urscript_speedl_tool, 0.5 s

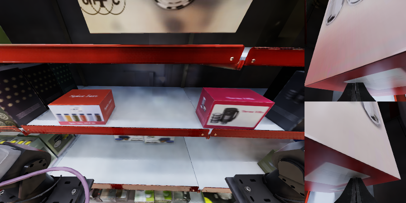R 157 -161 261, -86 27 43, -1 -85 53, 0. L -111 -154 252, 86 28 42, 0 84 -55, 0. Camera 691, 0 53 85, 100 -1 0

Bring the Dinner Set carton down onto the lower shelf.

speedl(in_tool([0.037, -0.109, -0.001, 0.02, 0.06, 0.18]), a=5) # right
rq_move(255) # right
speedl(in_tool([0.029, 0.108, 0.003, -0.03, 0.04, -0.16]), a=5) # left
rq_move(255) # left
